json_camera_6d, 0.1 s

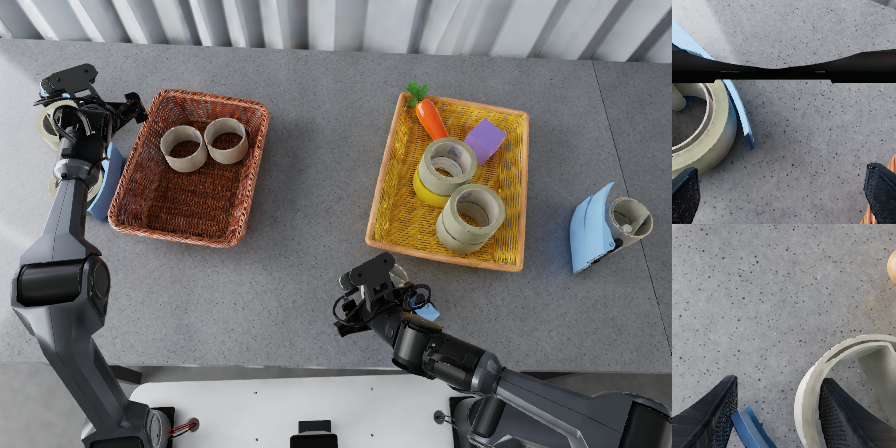R 42 126 823, -32 -14 94, 87 -44 23, 44. L -445 -211 910, -33 -29 90, 90 -38 20, 96. Camera 868, 4 -40 -92
{"right": {"position": [0.042, 0.126, 0.823], "rotation": [-0.382, -0.886, -0.263, 0.868, -0.442, 0.228], "gripper": 0.044}, "left": {"position": [-0.445, -0.211, 0.910], "rotation": [-0.285, -0.877, -0.387, 0.901, -0.382, 0.204], "gripper": 0.096}}

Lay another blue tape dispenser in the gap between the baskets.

{"right": {"position": [0.012, 0.117, 0.787], "rotation": [-0.514, -0.796, -0.320, 0.751, -0.598, 0.280], "gripper": 0.032}, "left": {"position": [-0.417, -0.200, 0.905], "rotation": [-0.201, -0.913, -0.356, 0.953, -0.266, 0.144], "gripper": 0.096}}
